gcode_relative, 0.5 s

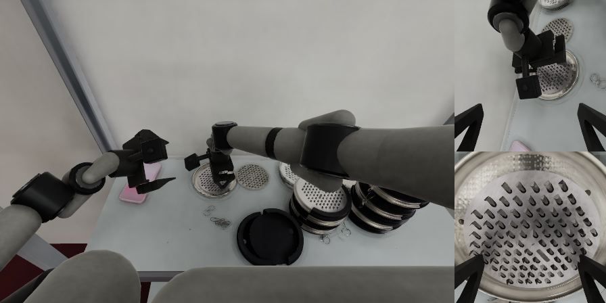R 545 71 18, -1 0 -100, 97 23 -1, 87. L 443 201 203, 55 -65 -53, -80 -24 -55, 89. Base. Camera 65 63 618, 71 -2 -71, -1 -100 2

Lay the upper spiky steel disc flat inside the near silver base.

T1 G91 G1 X-2.7 Y2.8 Z2.3 A0.3 B0.1 C0.2 S89.8
